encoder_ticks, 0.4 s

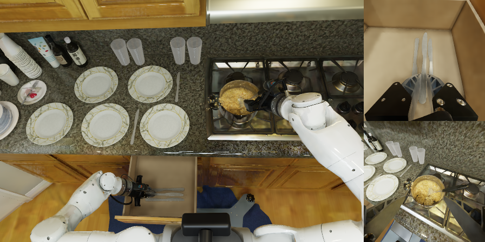R joints 78 -38 -64 -103 132 46 -5, 528 -216 310, 65 28 -70, 39 -92 0, 84. L joints 8 -2 33 -101 -28 -10 -48, 256 255 -147, 0 -59 -81, -100 -1 0, 11. Camera 0 6 1144, 46 7 -88, 0 -100 -8
2939,1615,1321,875,3547,2570,1991,84,2138,2021,2429,896,1735,1930,1506,11

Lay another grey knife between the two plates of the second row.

2939,1615,1321,875,3547,2570,1991,84,2096,2027,2389,902,1709,1954,1432,0
